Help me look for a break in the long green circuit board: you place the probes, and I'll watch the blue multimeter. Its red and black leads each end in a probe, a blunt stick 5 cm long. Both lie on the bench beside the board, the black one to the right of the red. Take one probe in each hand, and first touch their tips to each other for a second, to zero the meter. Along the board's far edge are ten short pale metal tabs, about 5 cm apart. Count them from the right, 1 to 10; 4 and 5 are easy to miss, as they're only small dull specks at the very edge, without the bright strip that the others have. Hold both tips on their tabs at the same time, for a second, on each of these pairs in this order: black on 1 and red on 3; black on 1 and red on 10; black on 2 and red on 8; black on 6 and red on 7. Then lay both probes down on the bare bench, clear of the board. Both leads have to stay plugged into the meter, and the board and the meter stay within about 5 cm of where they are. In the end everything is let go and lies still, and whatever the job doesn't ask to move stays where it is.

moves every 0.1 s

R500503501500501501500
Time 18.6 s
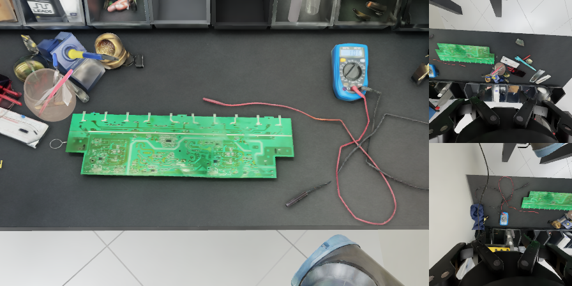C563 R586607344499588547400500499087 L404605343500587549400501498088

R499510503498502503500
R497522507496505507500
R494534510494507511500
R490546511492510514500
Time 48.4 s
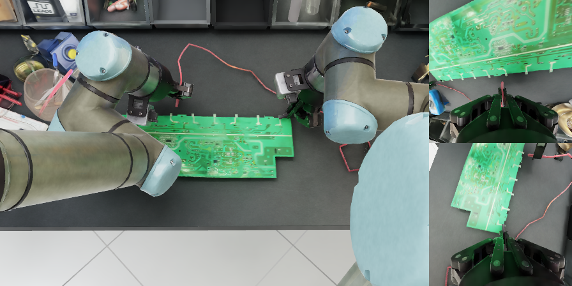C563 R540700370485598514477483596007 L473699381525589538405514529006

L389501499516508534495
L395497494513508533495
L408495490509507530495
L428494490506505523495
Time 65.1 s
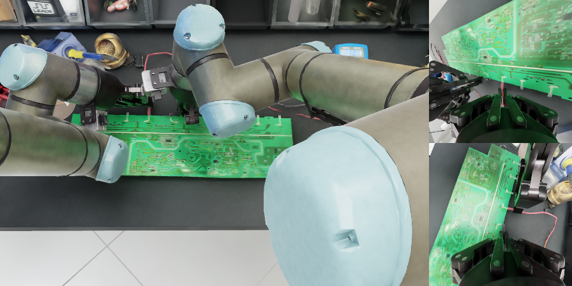C563 R480701371485598514477482596007 L462702378553580529416552513006

hold
hold
hold
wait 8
R503495502 L501496500
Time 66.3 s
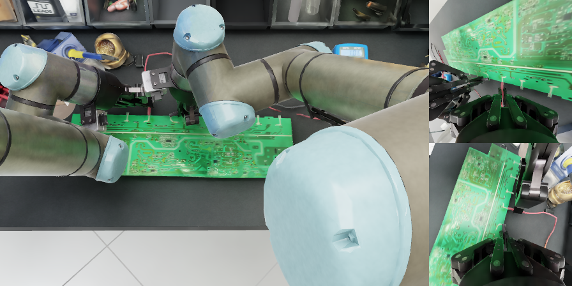C563 R481701371485598514477483596007 L462702377553580528416552513006

R505490503 L502492500
R510489506 L506489502499501501495
R512490509 L510488505500501502495
R512493508500500501494 L511491506500501503495
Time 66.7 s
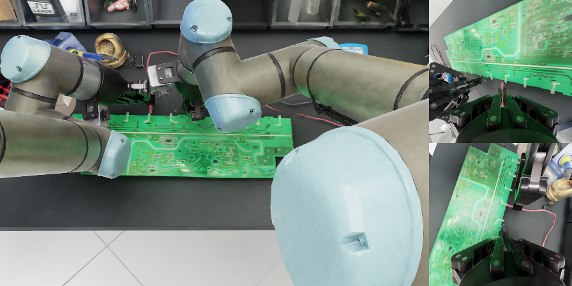C563 R484699373485598514477483596007 L464700378552581527415550513006

R512494507499501502494 L511493506501501505495
R512496507498502503494 L513495507500502506495
R512497508498502502494 L513495506500502506495
R512498508498501502494 L513497506500502506495
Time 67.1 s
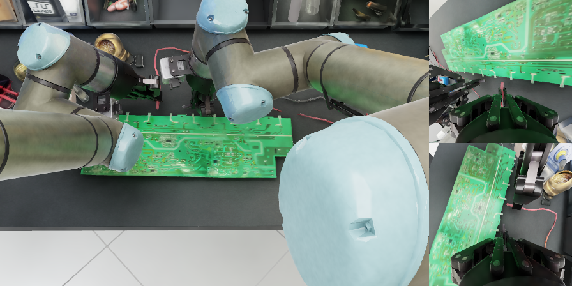C563 R488698375483598511480486597007 L468699380546585525411544514006

R512497509499501502494 L512498506500501507495
R512498508499501502494 L512498507500501507495
R512499508498502502494 L511499508500501507495
R513500508498501502494 L512501508500502507495
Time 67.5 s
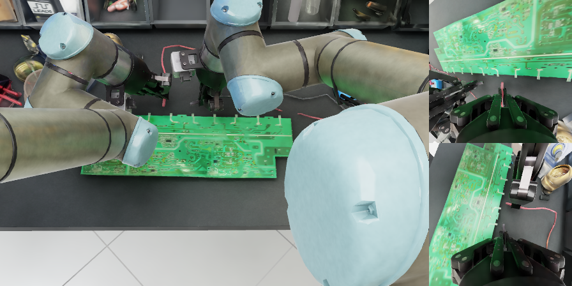C563 R493699377481598509481488598007 L471700382538589524408536515006

R512500509498501502494 L511502508500502506495
R511503508499501502494 L510504507499502506495
R510504508498502502494 L508505508500502506495
R510505508498502502494 L508505508500502506495
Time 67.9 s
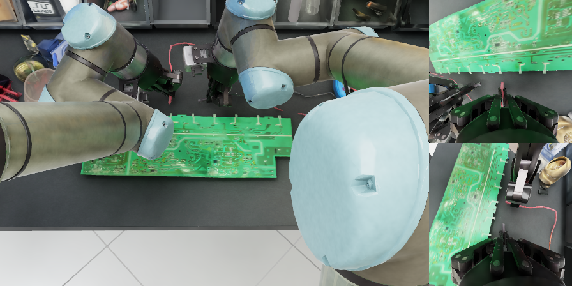C563 R496700379479598507483490598007 L474701384533592522406529516006

R509505507 L507506507500502506495
R508505507499501502494 L506505507499501505495
R507504507 L506505506500501505495
R506504507499501502494 L505504506500501504495
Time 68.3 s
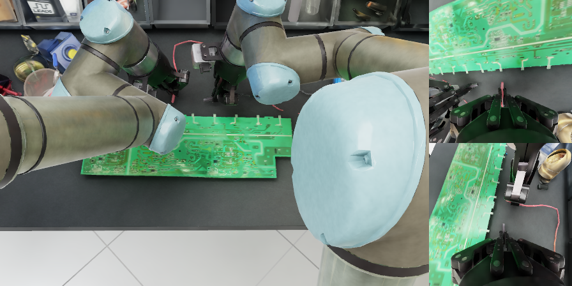C563 R499702381477597504485492598007 L476704386526594521404523518006

R504502505 L504502504500501503495
R503502505 L503502504500501502495
R503503504 L503502504
R503504505500501501494 L504503504500501502495
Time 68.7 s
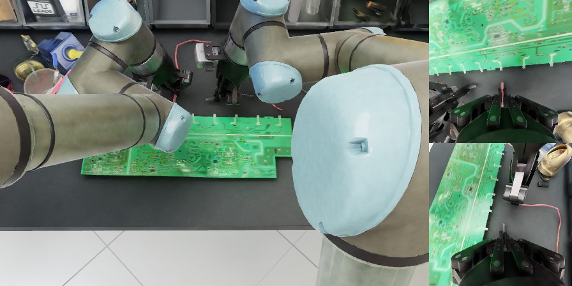C563 R501704382477597504485493599007 L476705388523595521404519519006

R503503505 L504502504
R503503504 L503502504
R503502504 L502502504500500501495
R502502504 L503501504
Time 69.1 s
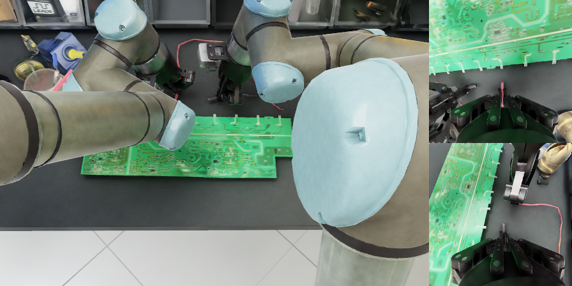C563 R502705383476597504486493599007 L477706389521596520403518519006

R502501503 L502501503
R502501503 L503501502
R502501504 L502500503
R501502503 L502500503
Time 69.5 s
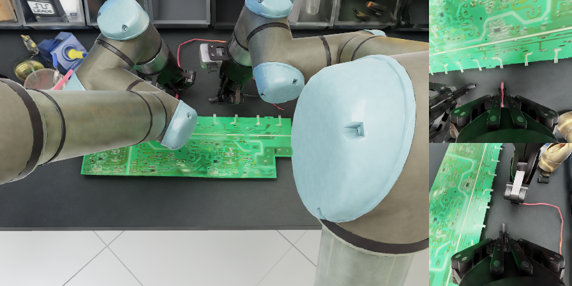C563 R502706383476597504486493599007 L477707389521596520403517519006

R501501503 L502500503
R501500503 L502500502
R501501503 L502500503
R501501503 L502500503
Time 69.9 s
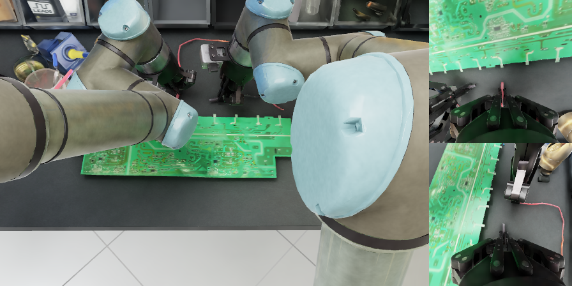C563 R503707384476597504486493599007 L477708390521596520403517519006

R501501503 L502500503
R501501504 L501500503
R501501504 L501500503
R501501504 L502500503
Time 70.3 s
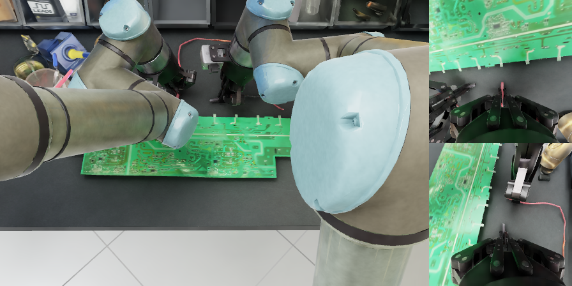C563 R503708384476597503486493599007 L477709390521596520403517519006

R501500503 L502500503
R501500503 L502499502
R500499503 L502499502
R500499502 L502498501
R500498502 L502498501
R500498502
R500498502
R500498502
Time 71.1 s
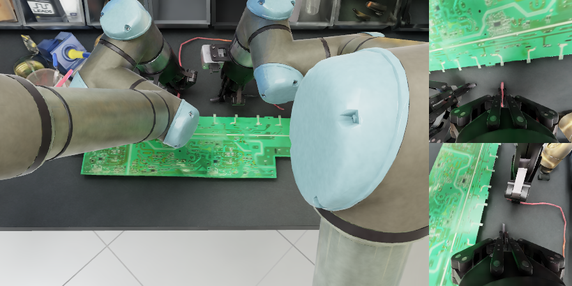C563 R503708385476597504486493599007 L478709391521596520403517519006

hold
hold
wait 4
R500500500499500500524 L500500500500500501525
R500500500499500500524 L500500500500500501525
